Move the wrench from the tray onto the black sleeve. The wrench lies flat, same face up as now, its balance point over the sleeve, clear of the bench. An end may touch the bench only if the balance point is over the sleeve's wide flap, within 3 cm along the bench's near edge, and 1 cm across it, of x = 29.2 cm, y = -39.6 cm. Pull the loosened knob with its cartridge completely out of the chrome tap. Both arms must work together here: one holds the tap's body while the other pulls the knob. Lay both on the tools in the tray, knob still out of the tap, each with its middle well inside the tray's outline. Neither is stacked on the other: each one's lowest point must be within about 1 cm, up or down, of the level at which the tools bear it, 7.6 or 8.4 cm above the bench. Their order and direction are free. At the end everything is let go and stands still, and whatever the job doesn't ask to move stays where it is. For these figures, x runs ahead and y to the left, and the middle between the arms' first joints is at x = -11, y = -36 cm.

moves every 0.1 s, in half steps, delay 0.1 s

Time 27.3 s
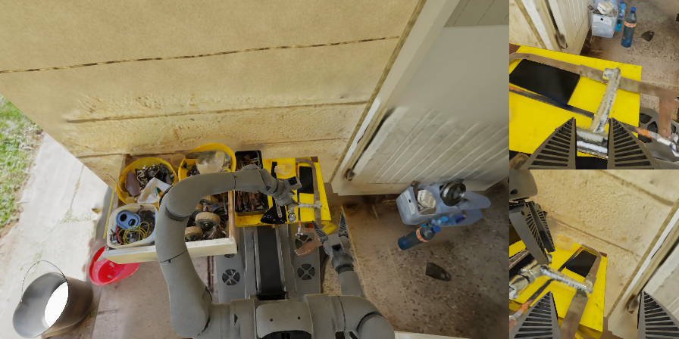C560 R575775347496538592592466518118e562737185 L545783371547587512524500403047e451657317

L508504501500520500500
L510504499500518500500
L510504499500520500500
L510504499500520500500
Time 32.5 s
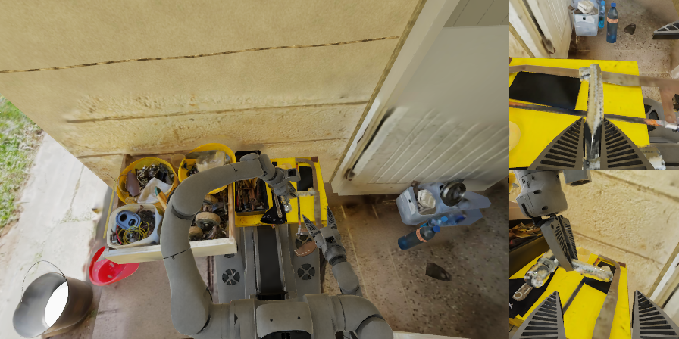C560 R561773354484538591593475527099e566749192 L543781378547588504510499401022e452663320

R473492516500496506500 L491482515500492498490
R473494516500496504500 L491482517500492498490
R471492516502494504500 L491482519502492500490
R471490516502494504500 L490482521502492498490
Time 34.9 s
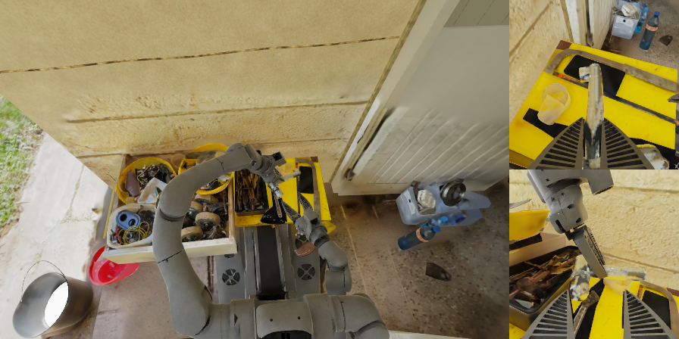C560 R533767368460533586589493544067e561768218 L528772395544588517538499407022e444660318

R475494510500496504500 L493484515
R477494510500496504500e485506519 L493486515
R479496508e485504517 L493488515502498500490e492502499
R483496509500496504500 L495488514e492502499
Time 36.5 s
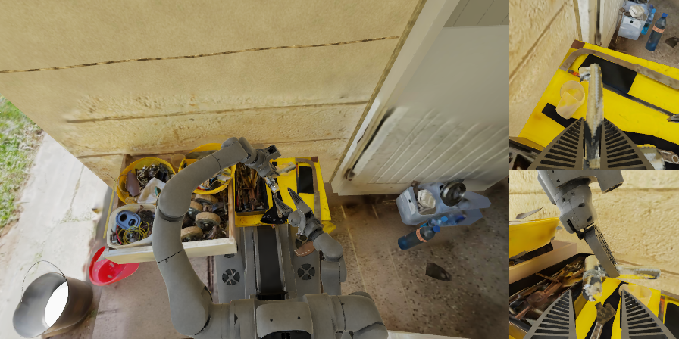C560 R524765372453531583587498549067e558771227 L522769401543588518540499409022e444661318

R488496505 L501492510
R490496503 L503492508
R494498500 L504492504
R494498500 L504494502
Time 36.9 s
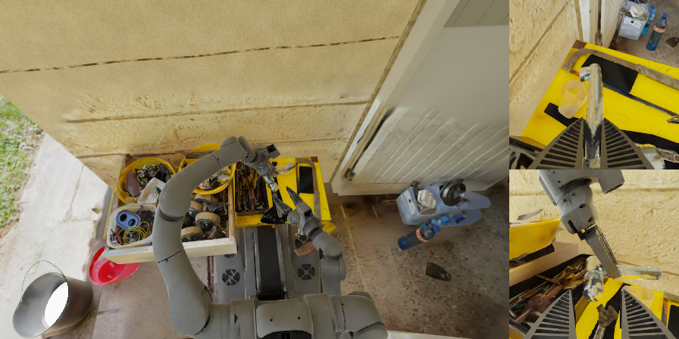C560 R523764373452531582586499550067e558772228 L522769401543588519540499409022e444661318

R494500500 L504494504
R494500500 L506494504
R494498500 L506494502
R494498500 L504494504
R496498500 L506494504
R496498500 L506494502
R496498500 L504494502
R496500500 L506494502
R496500500 L506494504
L506494504
R496498500 L504492504
R496498500 L504492504
L504494504
L506494504
L506494504
L504492504
L504492504
L504494504
L506494504
R495506510 L506492504
R489512517 L504494502
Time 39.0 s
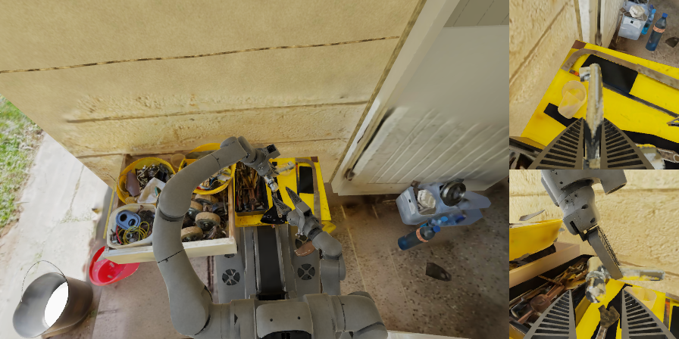C560 R522765372452531582586499551067e557772229 L522769401544588519540499408022e444661318

R482514529 L504494504
R477516536 L504494502
R479514539 L504494504
R483510535 L504494502
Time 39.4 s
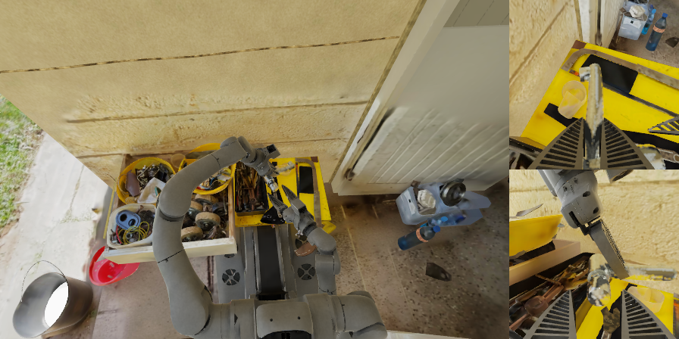C560 R517768377451531582586499551067e556773232 L522769401544588519540499408022e444661318

R488504527 L504494502
R492500521 L504494502
R497498514502502502460 L504494502
R502496506502502502460 L504494502
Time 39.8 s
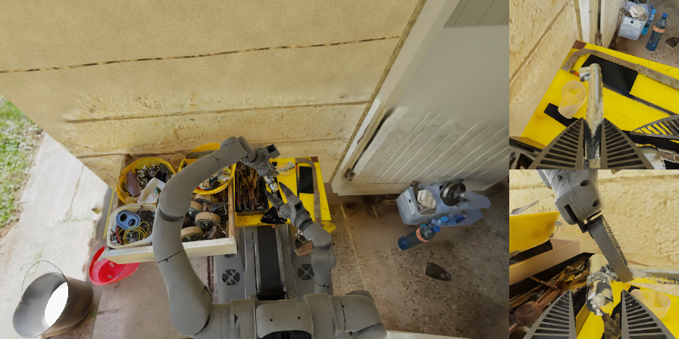C560 R515770382452531582586499551050e555773236 L522768402544588519540500408022e444661318

R502496502502502500460e508502499 L502496502
R500498500500500500460e510502499 L504498500
R500500500500500500460 L502498500
R500500498500500502460
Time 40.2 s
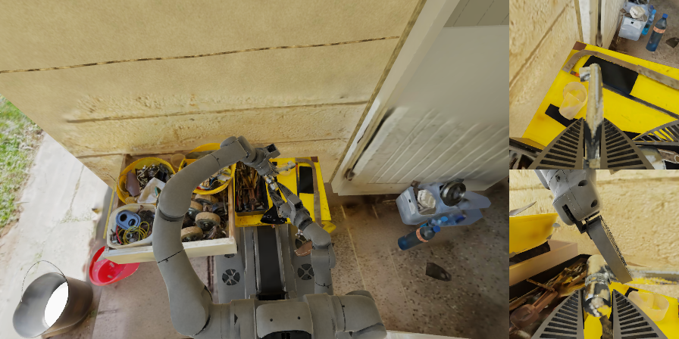C560 R515770383452530583586499550041e555773236 L522768402544588519540500408022e444661318

R500500496
R503500492
R507500486
R509500481
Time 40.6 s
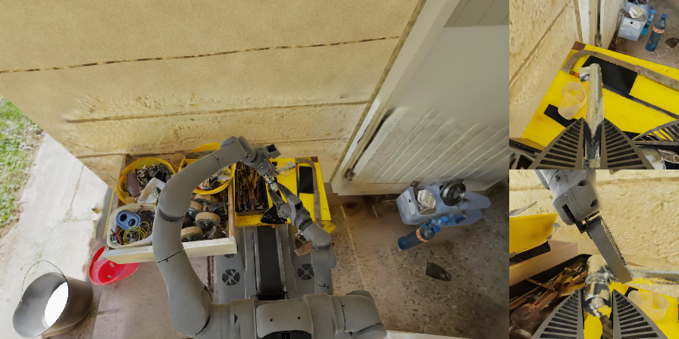C560 R516770382452530583586499550041e555773234 L522768401544588518540499408022e444661318

R519500467 L498498506
R523500460 L495498510
R516500471e519494467 L498498506
R512500475e516494473
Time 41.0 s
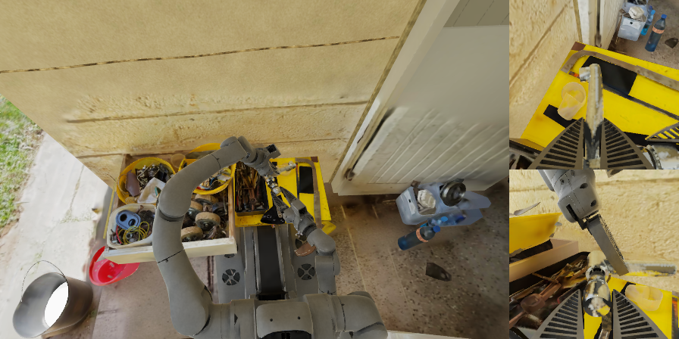C560 R519770376452530582586500550041e556772229 L522768401544588519540500408022e444660318

R516498477
R516498477
R511498481
R509498483
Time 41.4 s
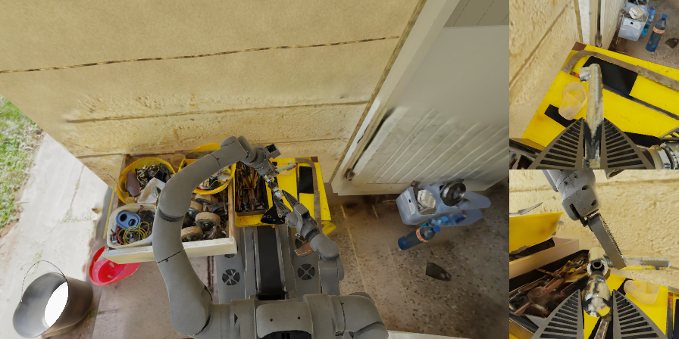C560 R521770372452530582586500550041e559770224 L522768402544588519540500408022e444660318

R507496486
R507496488
R507496490
R505496490
